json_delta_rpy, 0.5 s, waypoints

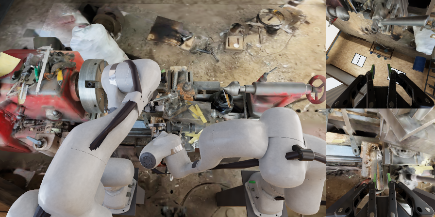R 221 145 90, 53 -16 -83, 3 -98 21, 34. L 400 172 441, 82 -30 -49, 8 91 -41, 44. Camera -117 126 1129, 45 3 -89, 3 -100 -2

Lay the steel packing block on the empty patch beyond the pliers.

{"right": {"position": {"x": 6.9, "y": 2.7, "z": -24.0}, "rotation": {"roll": 0.2, "pitch": 0.2, "yaw": 0.1}}, "left": {"position": {"x": 0.0, "y": -0.1, "z": 0.1}}}
